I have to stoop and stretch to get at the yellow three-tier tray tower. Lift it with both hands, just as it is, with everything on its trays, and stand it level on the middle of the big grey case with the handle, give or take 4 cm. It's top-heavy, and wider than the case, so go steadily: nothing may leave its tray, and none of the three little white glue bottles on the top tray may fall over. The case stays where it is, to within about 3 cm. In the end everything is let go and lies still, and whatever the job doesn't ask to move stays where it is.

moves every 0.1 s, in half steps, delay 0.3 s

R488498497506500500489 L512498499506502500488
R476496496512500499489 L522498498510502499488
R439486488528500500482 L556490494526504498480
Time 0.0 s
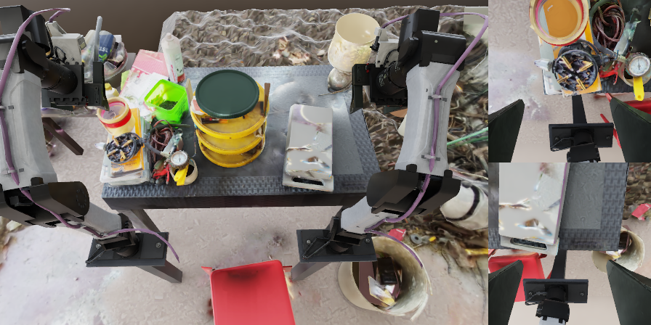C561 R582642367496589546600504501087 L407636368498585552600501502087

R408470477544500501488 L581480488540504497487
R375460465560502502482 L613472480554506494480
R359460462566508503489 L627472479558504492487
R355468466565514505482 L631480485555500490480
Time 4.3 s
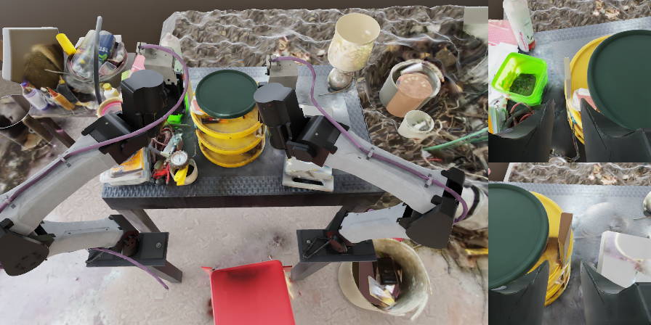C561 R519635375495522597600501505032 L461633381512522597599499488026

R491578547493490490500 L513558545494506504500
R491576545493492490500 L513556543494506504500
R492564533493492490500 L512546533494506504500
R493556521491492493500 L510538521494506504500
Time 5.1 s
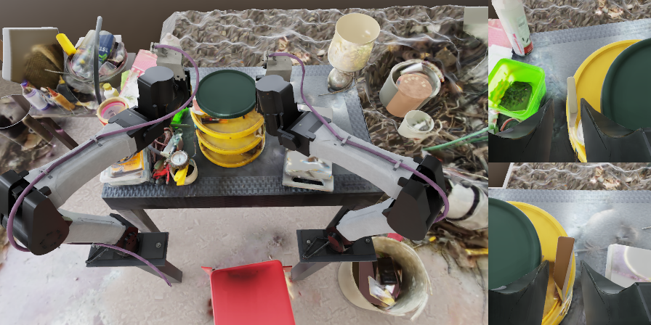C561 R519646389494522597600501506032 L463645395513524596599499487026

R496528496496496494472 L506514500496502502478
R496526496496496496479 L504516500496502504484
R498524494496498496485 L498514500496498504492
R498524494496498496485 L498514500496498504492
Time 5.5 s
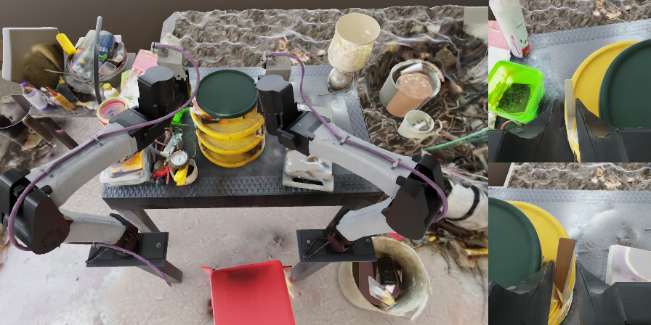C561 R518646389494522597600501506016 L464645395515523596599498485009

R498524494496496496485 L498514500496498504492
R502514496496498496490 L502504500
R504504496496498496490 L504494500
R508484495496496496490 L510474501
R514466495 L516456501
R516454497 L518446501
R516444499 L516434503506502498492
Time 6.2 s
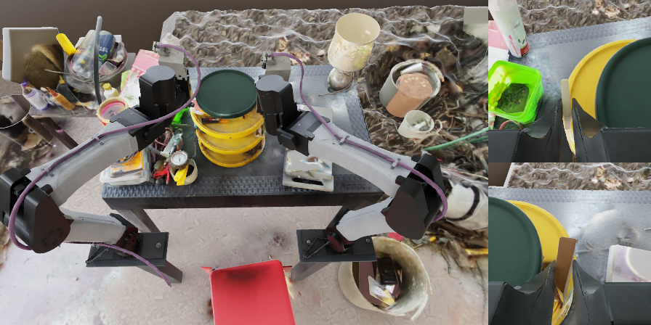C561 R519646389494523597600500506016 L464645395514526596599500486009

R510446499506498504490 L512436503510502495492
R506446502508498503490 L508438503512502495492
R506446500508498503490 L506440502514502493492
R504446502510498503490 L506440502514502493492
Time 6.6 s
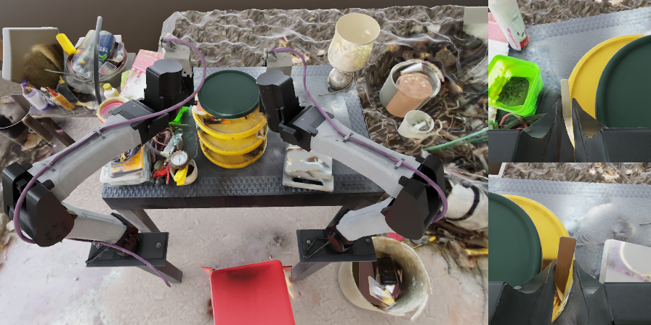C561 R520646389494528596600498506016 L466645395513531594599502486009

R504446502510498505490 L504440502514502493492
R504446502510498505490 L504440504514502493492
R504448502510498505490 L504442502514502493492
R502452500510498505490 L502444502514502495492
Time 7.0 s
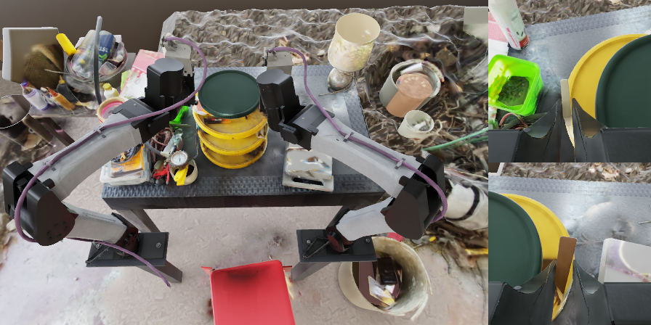C561 R521646389495529596600497506016 L467645395513532594599502486009

R502460498508498505490 L502452502512502495492
R502470496506498506490 L502462500510502495492
R500480496504498506490 L500470498508502497492
R500484494504498506490 L500478498506500498492
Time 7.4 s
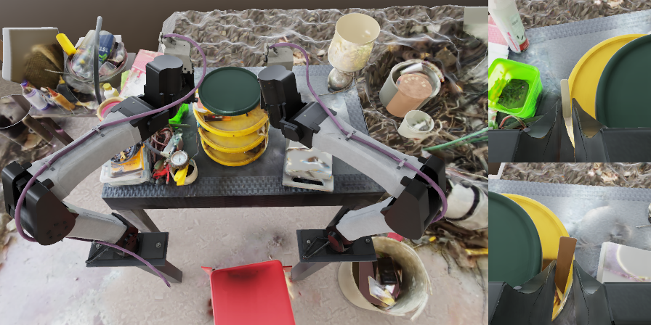C561 R521643389494527596600497507016 L467641395513530595599501486009

R500488496 L498482496506500498492
R500490496 L498486496
R498498496 L496492496
R496504498 L496498496
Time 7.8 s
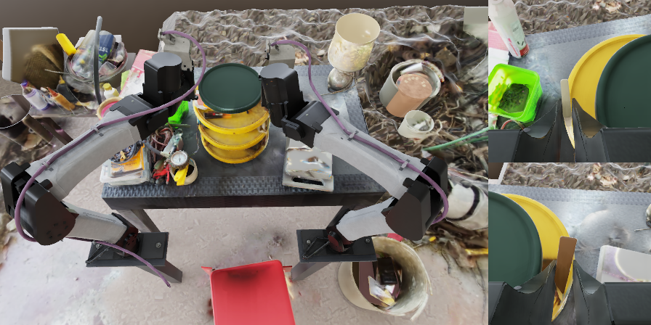C561 R522640389494525597600497507016 L468639396514527595599501485009

R496506498 L496502498
R496508500 L496504498
R498508500 L496504500
R498508500 L496504500
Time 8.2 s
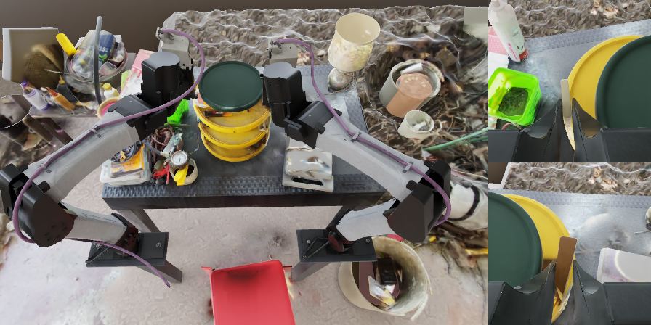C561 R521639389493524597600499507016 L467637395515526595599501485009

R498508500 L498506500
R500508500 L498506500
R500508500 L498506500
R500502500 L498500500
R500496500 L498494500
R504478500 L502476500
R508460499 L506458500
R522436496 L522436498
R536422493504504498490 L538424501504502498492
R565432485504508498490 L567434505504506498492
R589444480502512498490 L593448505502510498492
R606464472500516498490 L611468506500512498492
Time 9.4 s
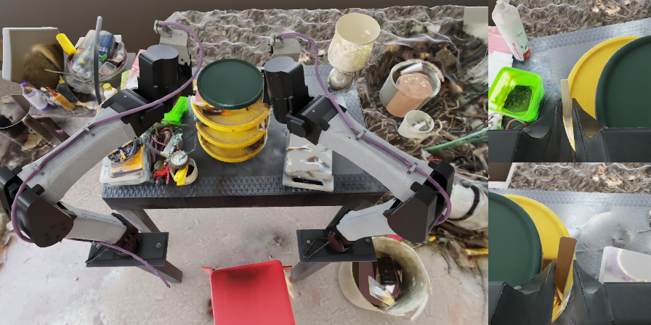C561 R523632387492525596600502508016 L469628393514527595599502485009

R610478468500518498490 L617482508498514498492
R610492464500520498490 L619494507496516500492
R609508460498522500490 L621504507494518502492
R607520460496524500490 L625518507494520504492
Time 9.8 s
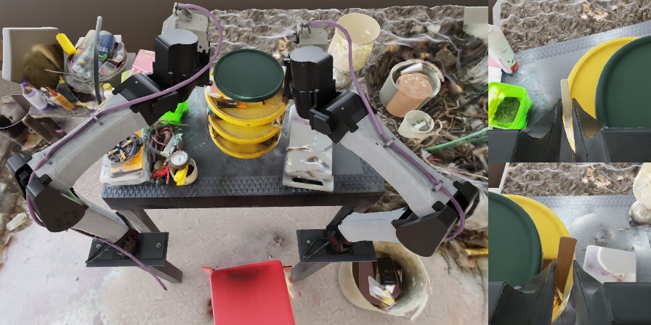C561 R538625383499525597600503501016 L484622393522525594597503477009

R606524462494524500490 L625522509492520505492
R604526464494522500490 L625526507492518505492
R604526466494520500490 L623526503494516504492
R596528473496514500490 L612530500494512504492
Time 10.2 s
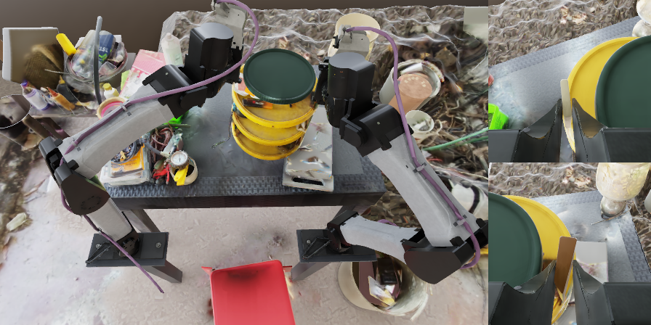C561 R556625376510524596599505488016 L504620392532526591594505465009

R587528478496510498490 L602532497494508504492
R569526485494504498490 L580530496494502502492
R554524492494500498490 L564530497
R536522501494498498490 L542528499496496502492
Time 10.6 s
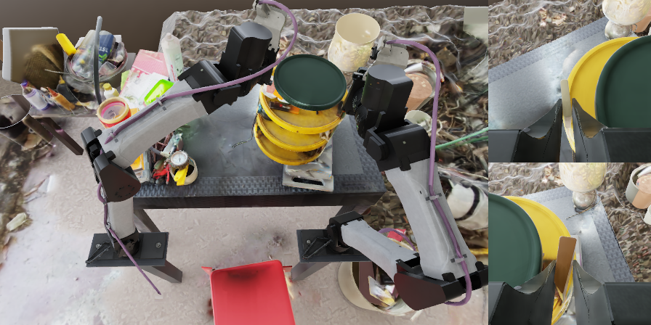C561 R574627369519525595597507478016 L524621391541527587590506456009

R523522506494498498490 L528528504496496502492
R509520511494496498490 L515528507496496502492
R505520512494498498490 L509526509496496504492
R503520512494498498490 L507526510496496504492
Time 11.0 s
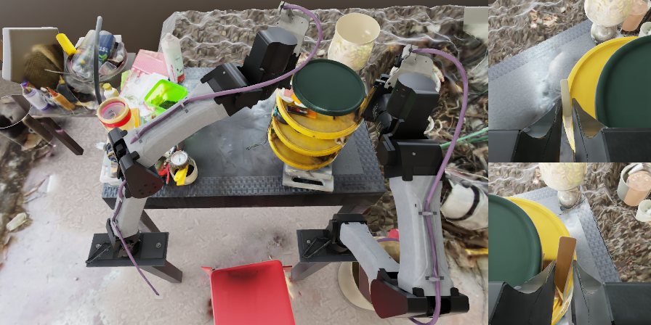C561 R582627367521525595597507476016 L532622389542527587589506455009

R503520512494500500490 L507524510496496504492
R503518512494500498490 L507524510496496504492
R503518512494500498490 L507524510496496502492
R503516510494500498490 L507524508
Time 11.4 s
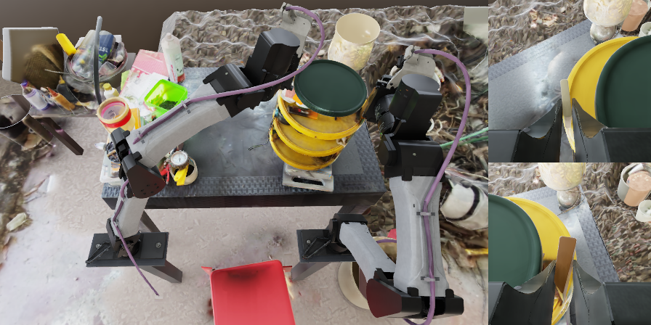C561 R582628367521525595597507477016 L532623389542527587589506455009

R503514510494500498490 L504520506
R501508508 L504516504
R500506506 L502510502
L502506500
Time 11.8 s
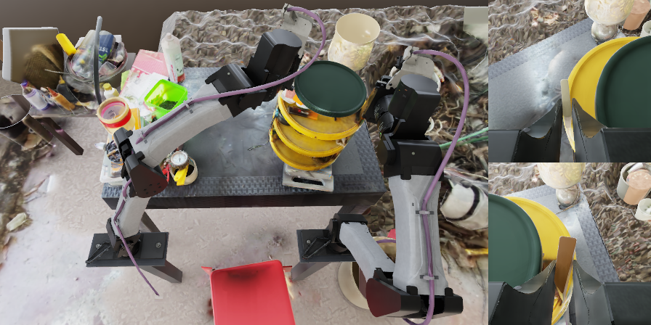C561 R582629367521526594597506477016 L533624389540528587590506456009

hold
hold
R500502502 L504506500
R502504502 L504510502
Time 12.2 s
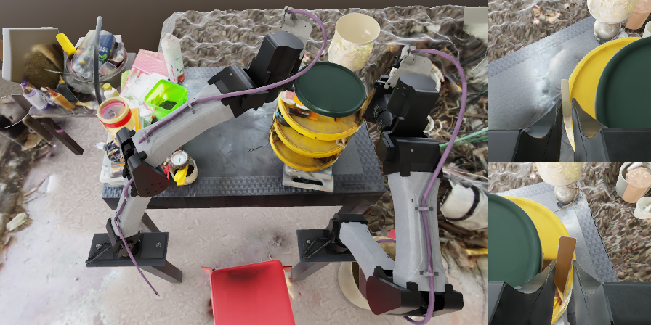C561 R583630368521527594597506477016 L533625390539529587590506458009

R504508506500500498490 L508518503498502498492
R506512506 L508524505
R506518506498500496490 L510534503498502498492
R506522504 L508538501
R502522502 L504536498
R496526498 L497536492494504502493
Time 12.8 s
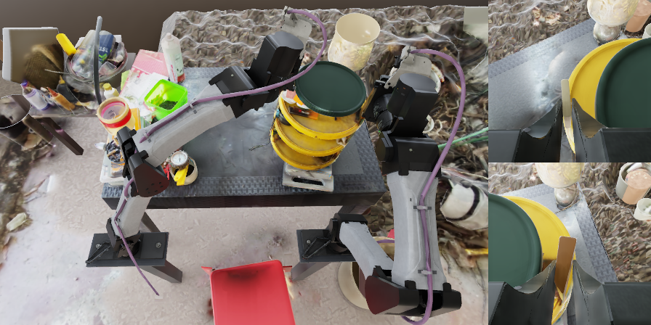C561 R584632369522527594597505476016 L534627392539526588591504458008

R496532496 L495542488492506505493
R496540496494496498490 L497548488492506505493
R498544496492498499490 L499550490492506507493
R500550494490498499490 L501554490490506507493
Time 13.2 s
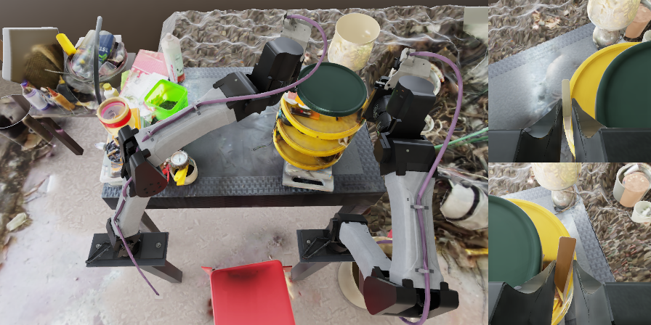C561 R584632370522523595597505476017 L534628392539524589591503460008

R502552494486500499490 L501556490491506509493
R502554494484500497490 L503556490491508509493
R504554496484500497490 L503556490489508509493
R504554494482500497490 L503556490489508511493
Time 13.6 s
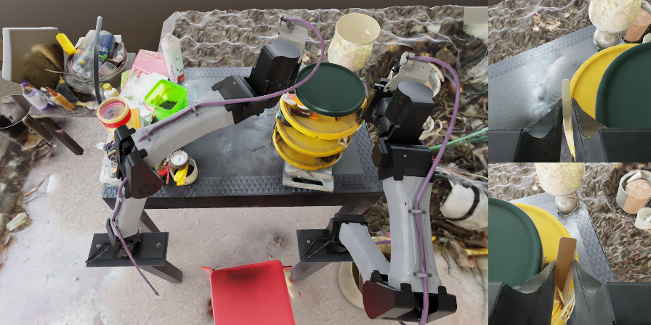C561 R583631370521519596597506478017 L534628392538522590592502460008

R504554494482502497490 L505554490489508509493
R504554494482502497490 L505556490489508509493
R504554494482502497490 L505556490489508511493
R504554496480502499490 L505554492489508511493
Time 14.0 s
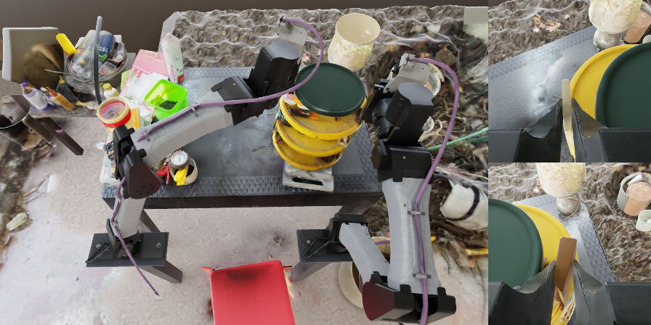C561 R583631370521519596597507478017 L534629392538522590592502460008

R504554496480502499490 L508550493489508511493
R506552496480502499490 L510550493491506511493
R506552496482504499490 L512546495491506509493
R508552495482504499490 L512542495493506509493
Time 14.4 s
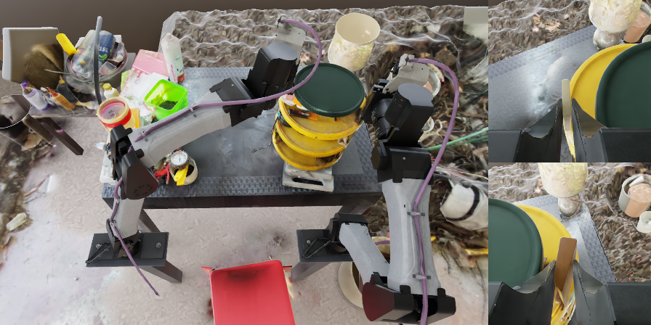C561 R583631370519518596598506479017 L533629392539522589592501460008

R508554495480504499490 L512542495493506509493
R508554495480504499490 L512540495493504509493
R510554495480506499490 L514540495495504508492
R510554493480506499490 L514538495495504508492
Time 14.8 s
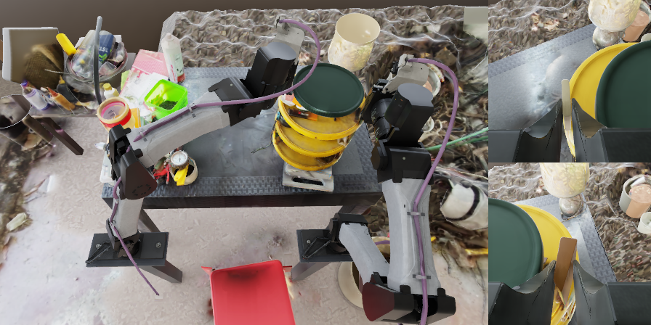C561 R582631370518518597598506480018 L532629392539523589591501459008

R506540496486504501490 L508528497496502504493
R502526500490502503490 L502516500496498502492
R502522500492502503490 L502514500498500502493
R504518500494502500490 L504508502
R504518498494504502515 L504508502500500502518
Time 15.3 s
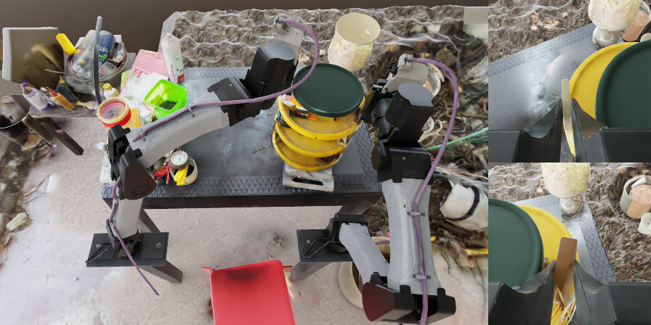C561 R582631370518518597598506481018 L532629392539523589591500459008

R506516498494504500515 L504508500500500502518
R507502491496504500513 L500494496502498502514
R507490487498506500500 L497460492508496495500
R512470465498506500500 L480436479508494493500
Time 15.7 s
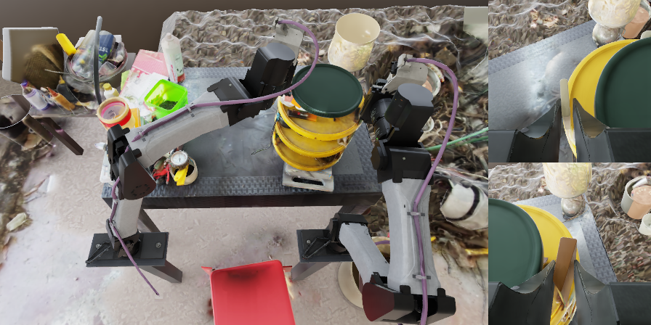C561 R582631370516517597598506482031 L532633391540527588591502458024

R514448445 L465414466509494491500
R527430428 L440396452509494491500
R538422417 L420382448513492487500
R539434429504504498500 L419382458515490485500
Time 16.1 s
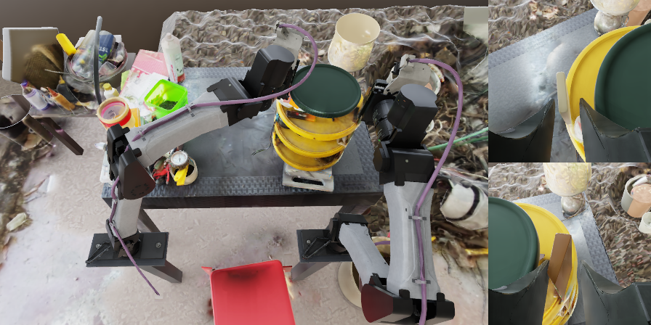C561 R582628366516520597598506482032 L530634390540531586590504457024

R512456449500490498500 L426390469517490483500
R491488483494482500500 L451418484515490485500
R482502501494480502500 L470442494511490489500
R483510511494484504500 L482452501511490491500
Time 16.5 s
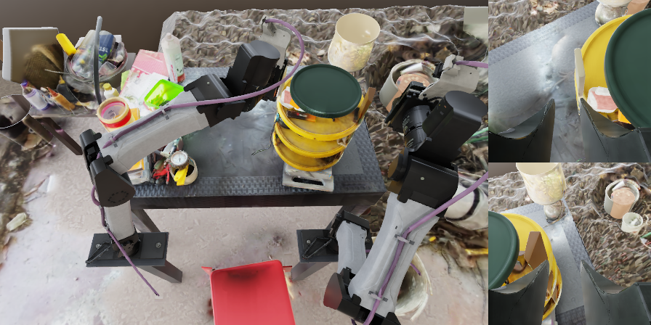C561 R591615351527514595596506472032 L519624382542530586589503455024

R495514508492494505500 L484450503511488491500
R502514506492498505500 L482450503511488491500
R506514506492500505500 L482448503511488491500
R504510504494500504500 L482450505511488491500
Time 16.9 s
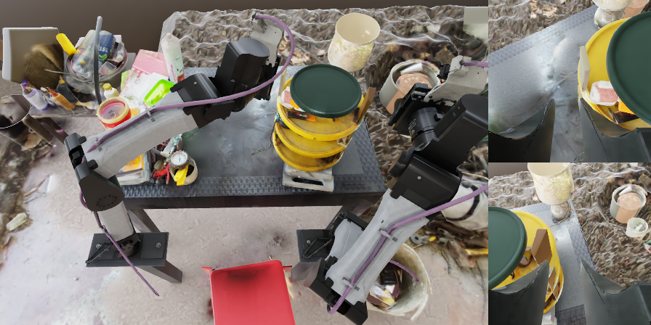C561 R589614351520513597598505479032 L519623381543530585589503455024

R502506502 L484452503511490491500
L488458501509492491500
L490470497506496496500
R502498498 L496482498
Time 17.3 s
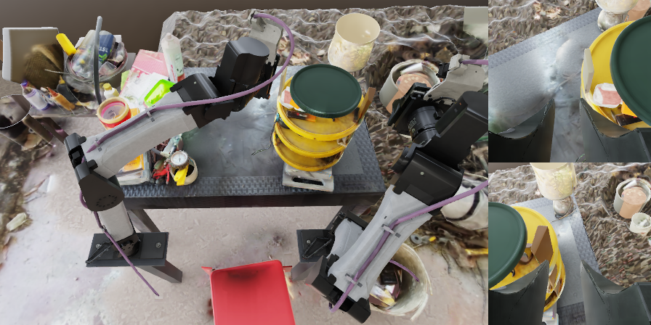C561 R589616352518517597598507480032 L518621382540527588591502458024

L500496498
L502504500
L504506500
L502506500
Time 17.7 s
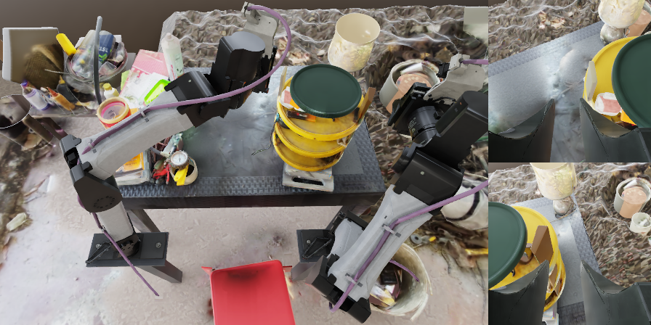C561 R589616352518517597598507480032 L516616382539523589592501460024

L504506500
L502506500
L502506500
L502506500
L502506500
L502506500
L502506500
L502506500
L502506500
L502506500
L500506500
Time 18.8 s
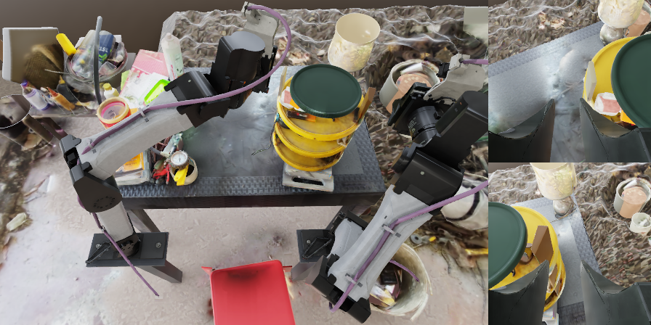C561 R589616352518517597598507480032 L516616382539523589591501460024

L500506500
L500504500
L500504500
L500504500
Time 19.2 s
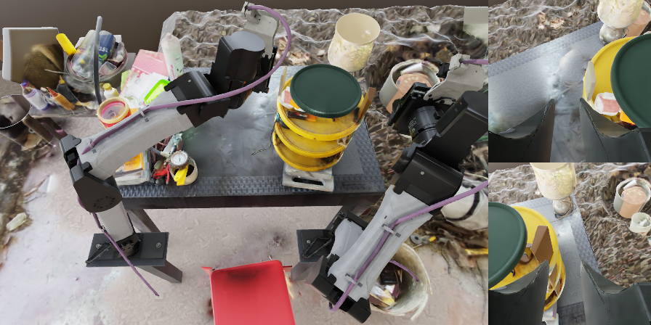C561 R589616352518517597598507480032 L516616381539523589591501459024

L500504500
L500504500
L500504500
hold
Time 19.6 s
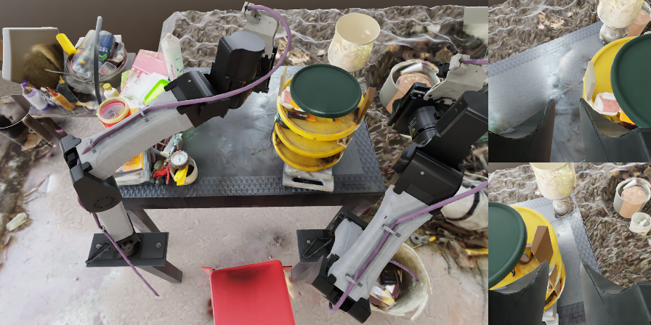C561 R589616352518517597598507480032 L516616381539523589591501459024

hold
hold
hold
hold
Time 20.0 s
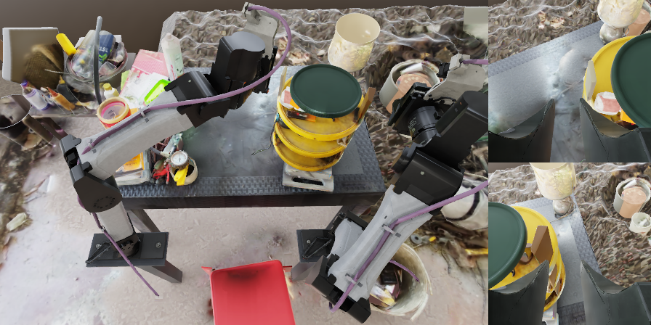C561 R589616352518517597598507480032 L516617381539523589591501459024

done
